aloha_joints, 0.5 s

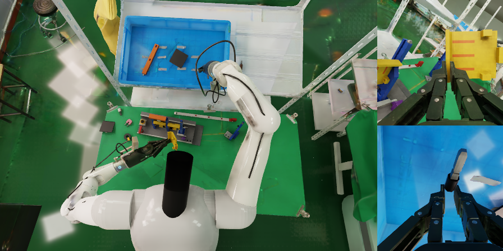R joints 138 -73 -97 51 -90 -64 -70, 688 -147 320, 58 8 -81, -25 96 -8, 13. L joints -28 43 34 -57 12 78 17, 315 53 217, 45 -89 6, -74 -33 58, 5. Camera 40 -42 1347, 30 -1 -95, -1 -100 1
[-0.495, 0.752, 0.593, -1.001, 0.207, 1.354, 0.290, 0.05, 2.403, -1.272, -1.700, 0.892, -1.573, -1.120, -1.227, 0.14]

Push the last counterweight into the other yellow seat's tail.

[-0.495, 0.752, 0.593, -1.001, 0.207, 1.354, 0.290, 0.00, 2.387, -1.268, -1.706, 0.900, -1.582, -1.105, -1.220, 0.00]
